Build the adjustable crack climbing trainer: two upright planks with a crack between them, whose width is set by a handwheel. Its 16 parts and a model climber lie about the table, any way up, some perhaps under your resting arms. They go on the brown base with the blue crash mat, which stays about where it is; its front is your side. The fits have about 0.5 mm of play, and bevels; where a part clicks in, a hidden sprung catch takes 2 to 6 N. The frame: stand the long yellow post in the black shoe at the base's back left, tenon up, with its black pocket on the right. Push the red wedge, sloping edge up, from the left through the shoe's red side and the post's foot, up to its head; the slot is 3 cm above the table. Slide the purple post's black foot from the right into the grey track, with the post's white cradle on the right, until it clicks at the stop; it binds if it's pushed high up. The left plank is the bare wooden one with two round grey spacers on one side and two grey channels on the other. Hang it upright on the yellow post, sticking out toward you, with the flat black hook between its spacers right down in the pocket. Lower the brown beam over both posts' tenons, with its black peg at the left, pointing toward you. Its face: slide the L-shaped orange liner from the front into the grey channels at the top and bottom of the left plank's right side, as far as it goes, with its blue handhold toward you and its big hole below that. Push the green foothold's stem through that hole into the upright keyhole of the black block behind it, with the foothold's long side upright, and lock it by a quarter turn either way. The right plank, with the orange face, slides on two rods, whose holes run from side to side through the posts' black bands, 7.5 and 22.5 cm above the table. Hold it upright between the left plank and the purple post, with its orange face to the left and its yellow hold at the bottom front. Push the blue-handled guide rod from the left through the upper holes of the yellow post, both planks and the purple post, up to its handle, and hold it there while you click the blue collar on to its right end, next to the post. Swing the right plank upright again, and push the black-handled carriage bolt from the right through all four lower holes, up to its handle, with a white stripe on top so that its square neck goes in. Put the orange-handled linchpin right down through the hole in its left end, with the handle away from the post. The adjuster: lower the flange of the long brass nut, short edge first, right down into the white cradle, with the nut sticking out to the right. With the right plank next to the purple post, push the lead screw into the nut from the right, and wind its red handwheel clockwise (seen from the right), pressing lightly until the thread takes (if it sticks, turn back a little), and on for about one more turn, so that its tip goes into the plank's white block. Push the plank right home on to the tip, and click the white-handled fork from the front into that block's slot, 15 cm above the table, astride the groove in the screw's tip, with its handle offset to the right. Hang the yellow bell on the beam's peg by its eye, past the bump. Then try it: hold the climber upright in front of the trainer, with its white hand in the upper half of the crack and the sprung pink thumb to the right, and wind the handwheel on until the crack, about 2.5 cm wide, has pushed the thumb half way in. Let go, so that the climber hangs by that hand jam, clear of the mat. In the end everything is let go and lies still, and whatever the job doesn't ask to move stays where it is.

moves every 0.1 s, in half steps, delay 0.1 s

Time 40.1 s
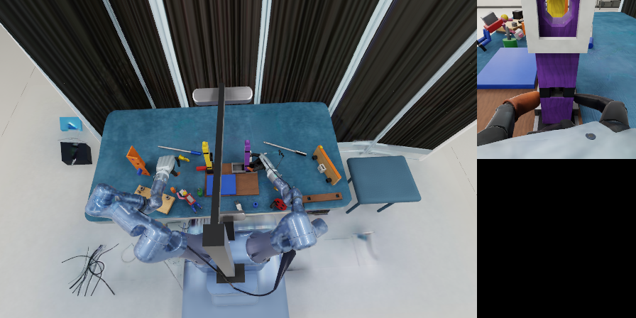C562 R510802403403525496497502600035e570757304 L422791391548587507492496600030e384702322

R480500497
R480500497
R480500497
R480500497
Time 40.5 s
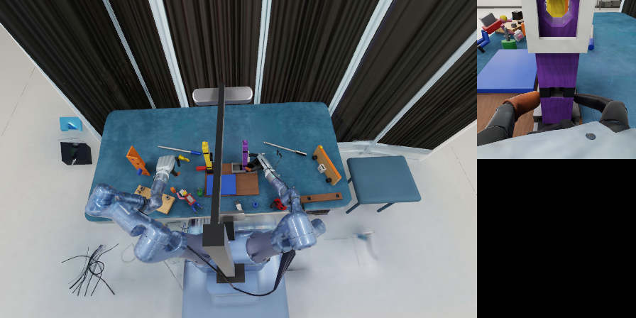C562 R508802403403525496497502600035e568758304 L422791391548587507492496600030e384702322

R480500497
R480500497e500498504
R480500497e502498506
R482500497
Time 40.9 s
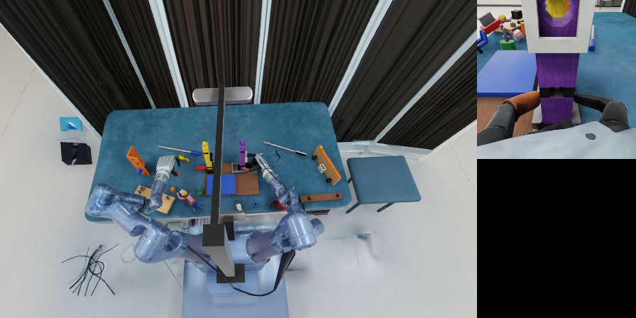C562 R505803403403525496496501600036e567758304 L422791391548587507492496600030e384702322

R482500497
R480500497
R478500497
R480500497
